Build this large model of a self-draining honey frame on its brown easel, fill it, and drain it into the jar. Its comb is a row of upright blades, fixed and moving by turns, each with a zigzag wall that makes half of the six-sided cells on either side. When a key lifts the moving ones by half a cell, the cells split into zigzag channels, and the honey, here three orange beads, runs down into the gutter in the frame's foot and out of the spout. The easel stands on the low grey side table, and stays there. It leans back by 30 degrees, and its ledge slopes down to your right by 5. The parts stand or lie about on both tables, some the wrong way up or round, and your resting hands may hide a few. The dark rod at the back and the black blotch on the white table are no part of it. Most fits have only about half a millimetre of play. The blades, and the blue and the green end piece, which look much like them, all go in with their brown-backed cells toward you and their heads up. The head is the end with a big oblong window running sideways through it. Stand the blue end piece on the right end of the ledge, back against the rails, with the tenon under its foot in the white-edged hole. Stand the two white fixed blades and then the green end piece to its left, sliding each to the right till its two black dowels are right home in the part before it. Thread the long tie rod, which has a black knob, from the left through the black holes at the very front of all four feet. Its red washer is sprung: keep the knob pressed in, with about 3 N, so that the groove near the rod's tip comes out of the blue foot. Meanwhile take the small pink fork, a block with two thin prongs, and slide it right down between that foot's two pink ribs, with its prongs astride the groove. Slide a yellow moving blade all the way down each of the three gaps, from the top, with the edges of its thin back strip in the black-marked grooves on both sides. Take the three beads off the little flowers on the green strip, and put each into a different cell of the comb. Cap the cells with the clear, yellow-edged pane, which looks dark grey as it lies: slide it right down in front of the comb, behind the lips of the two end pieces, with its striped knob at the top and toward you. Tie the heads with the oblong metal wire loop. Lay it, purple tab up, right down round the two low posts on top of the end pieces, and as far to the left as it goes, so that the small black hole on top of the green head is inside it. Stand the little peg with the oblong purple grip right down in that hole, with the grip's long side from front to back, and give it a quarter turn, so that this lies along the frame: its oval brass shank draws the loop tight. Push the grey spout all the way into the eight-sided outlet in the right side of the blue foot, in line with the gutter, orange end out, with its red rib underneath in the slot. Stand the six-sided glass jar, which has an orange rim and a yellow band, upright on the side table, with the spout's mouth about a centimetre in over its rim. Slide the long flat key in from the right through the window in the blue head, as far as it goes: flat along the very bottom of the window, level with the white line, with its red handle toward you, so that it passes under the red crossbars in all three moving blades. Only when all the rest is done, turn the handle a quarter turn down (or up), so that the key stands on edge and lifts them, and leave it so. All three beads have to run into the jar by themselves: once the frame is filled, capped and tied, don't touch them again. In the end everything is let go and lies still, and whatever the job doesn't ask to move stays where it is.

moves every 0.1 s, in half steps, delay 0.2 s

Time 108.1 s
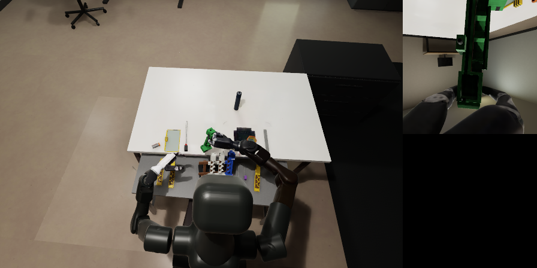C558 R523753403446522582416494446031e609748336 L483777373592539501511474596055e431800296

R525462456509482513490 L521488517483518491500
R523464458509484513490 L519488519483516491500
R515470459513484513490 L520480523483518489500
R500472444517476515490 L520478527477524488500
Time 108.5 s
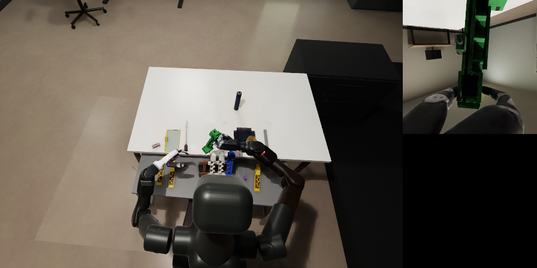C558 R527745396437512577422492438031e614748333 L486775376594533488519482597055e432797304

R478486439517474515490 L518474529477524488500
R462498446517478515490 L512470531479522487500
R463506460513484511490 L508476524485514491500e485460543
R458514469509486507490 L505476520489510493500e478460532
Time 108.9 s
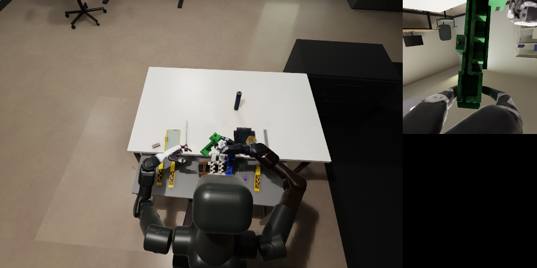C558 R525741386426498568432493427031e615750331 L489773380593522471531495595055e433792313

R458518479506490506490e462546505 L497484516492510497500
R459518483504492506490e460550503 L497486516494508496500
R465518484502492506490 L501484512494508494500
R471522484502492504490 L501486508496508494500e479470517
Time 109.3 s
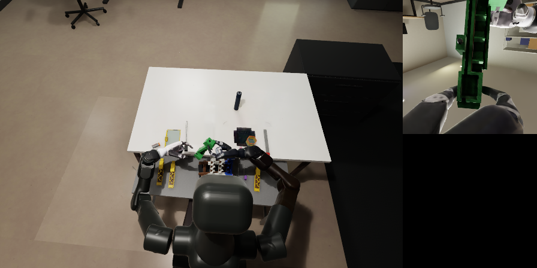C558 R517742380421489560439497420031e610757332 L490769383591513462538502592055e430785319

R477512490502496504490 L501488508496506496500e473468514
R482510493502496502490 L497496510496502502500
R490506497e482526497 L496494506
R496502498e486526495 L506492504498506494500
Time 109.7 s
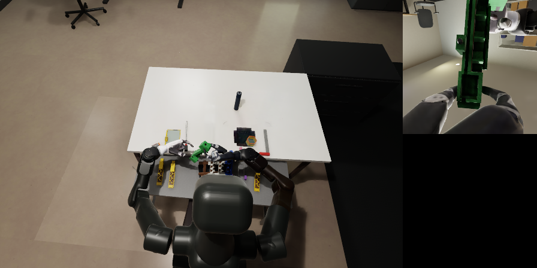C558 R513746378419488557443497418031e606761332 L490767385590509458542504591055e428781322

R496504498 L512492503493508490500e495478516
R498508496 L516490505491510491500e493474518
R500504498 L511496507492508497500
L504492506496504496500
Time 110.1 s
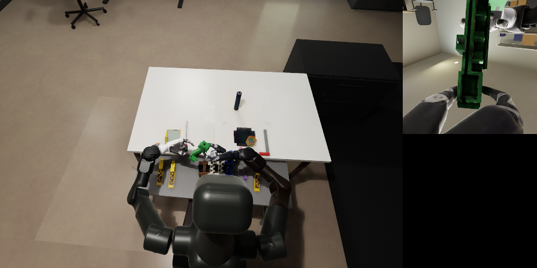C558 R512745378419486557443498418031e604763332 L492767385588502453547506588055e428779324

L504494500
L502496498
hold
hold
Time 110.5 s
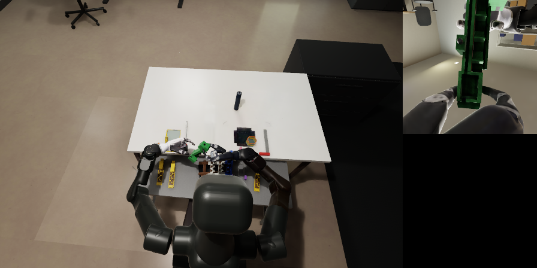C558 R512745378419486557443498418031e604764332 L492766386588500453547507588055e427778325

L502498498
hold
hold
hold
hold
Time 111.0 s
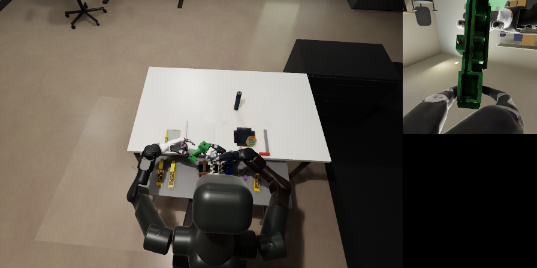C558 R512745378419486557443498418031e604764332 L492766386588500452548507588055e428778325

hold
L510500495502500502500
L519500489
L517502491
L516504493e488490499
L514504493498500502500e482486499
L511506491
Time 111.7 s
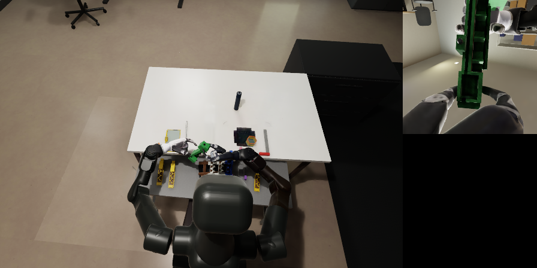C558 R512745378419486557443498418031e604764332 L496764384587499452548506587055e428778325

L506500496
L508500495
L510502495e488488501
L514502495e484486501
